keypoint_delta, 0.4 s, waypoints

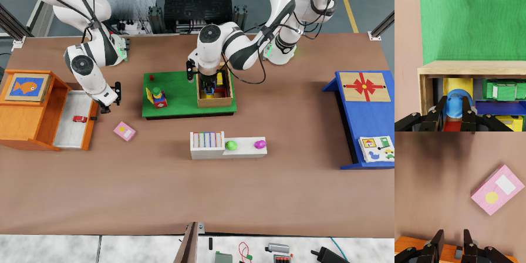R -463 903 433, -18 98 0, 16 3 -99, 31. L 40 860 510, 1 100 2, -5 -2 100, 24. Camera 1049, -1 95 32, 100 1 0

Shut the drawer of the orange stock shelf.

R436604479504502497483498505 L504500502501501471498499518
